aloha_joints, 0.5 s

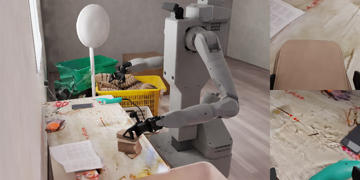R joints 36 -36 -27 108 -24 -11 50, 409 -432 181, 70 58 -42, 64 -77 1, 89. L joints -9 38 -2 -96 14 15 47, 539 296 113, 56 -66 -50, -78 -63 -3, 89. Camera 1016 1697 919, -33 -88 -34, -94 35 0
[-0.149, 0.658, -0.037, -1.672, 0.238, 0.254, 0.818, 0.99, 0.620, -0.626, -0.469, 1.891, -0.425, -0.193, 0.873, 0.99]

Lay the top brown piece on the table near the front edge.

[-0.140, 0.649, -0.044, -1.659, 0.229, 0.249, 0.808, 0.99, 0.620, -0.626, -0.469, 1.891, -0.425, -0.193, 0.873, 0.99]
